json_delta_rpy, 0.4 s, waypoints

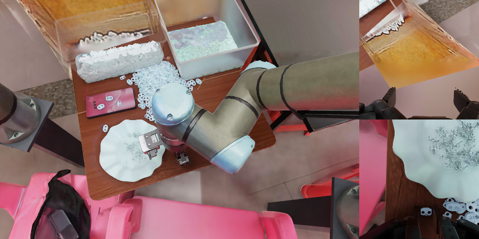R 48 16 21, 0 -1 -100, 80 60 -1, 24. L 373 563 461, 46 1 -89, -2 100 1, 88. Camera -120 -36 700, 36 9 -93, 27 -96 1

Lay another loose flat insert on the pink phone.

{"right": {"position": {"x": 0.1, "y": 0.3, "z": -6.0}, "rotation": {"roll": 0.0, "pitch": 0.0, "yaw": -1.0}}}
